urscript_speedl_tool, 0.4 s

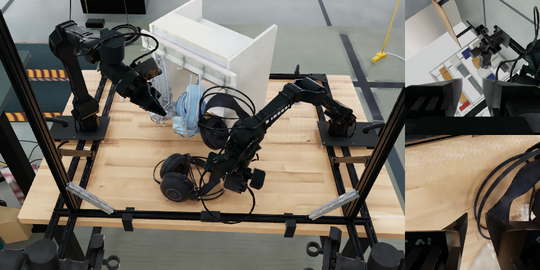R 85 991 767, -19 96 19, -94 -23 25, 26. L -105 624 692, 72 30 -62, 18 79 59, 25. Camera 1042, 0 71 70, 100 0 0

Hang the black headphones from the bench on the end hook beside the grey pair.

speedl(in_tool([0.000, 0.000, 0.064, 0.00, 0.00, 0.00]), a=5) # right
rq_move(211) # right
speedl(in_tool([0.000, 0.000, 0.000, 0.00, 0.00, 0.00]), a=5) # left
rq_move(174) # left
